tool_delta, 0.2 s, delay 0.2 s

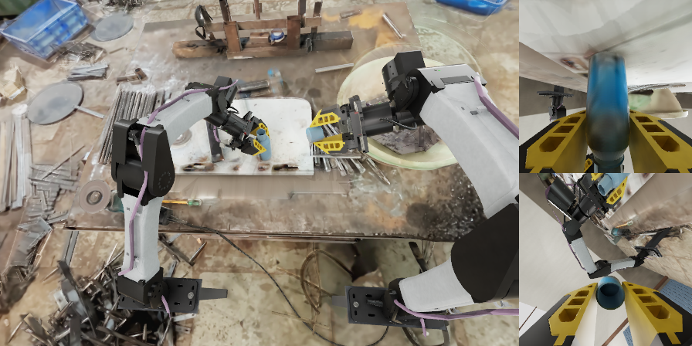R 79 416 293, -95 31 1, 22 70 -68, 31. L -45 612 404, 76 62 -22, 27 1 96, 39. Camera 700, -8 89 45, 100 9 0

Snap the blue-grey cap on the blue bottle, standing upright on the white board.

R500500500500500500469 L500498500501500499461
